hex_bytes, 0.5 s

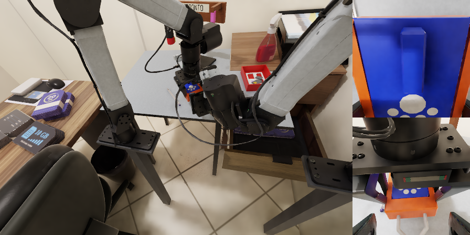R 35 345 423, -31 27 91, 95 0 33, 68. L 11 383 487, -1 99 12, 94 -4 34, 70. Camera 438, -10 73 68, 99 14 0

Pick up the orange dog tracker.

7597F98DC8147F87F04E880080080080080080066F
